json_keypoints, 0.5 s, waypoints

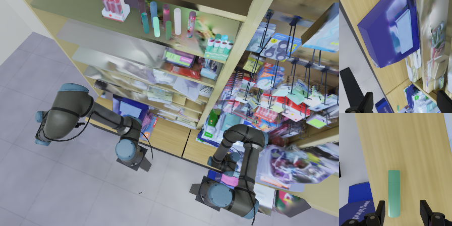R 331 -376 104, -2 15 -99, 99 -11 -3, 53. L 100 740 586, 48 -42 -77, 81 -12 57, 88. Camera -68 -25 1875, 34 15 -93, 41 -91 0
{"right": {"points": [332.6, -393.4, 222.5, 294.3, -372.0, 104.9, 367.1, -379.9, 102.6]}, "left": {"points": [42.7, 790.6, 678.7, 143.9, 733.7, 616.8, 56.6, 746.9, 555.4]}}

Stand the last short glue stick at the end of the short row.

{"right": {"points": [307.3, -414.7, 194.5, 273.4, -389.4, 76.4, 346.4, -398.5, 76.4]}, "left": {"points": [42.9, 790.6, 678.7, 144.1, 733.8, 616.8, 56.7, 747.0, 555.4]}}
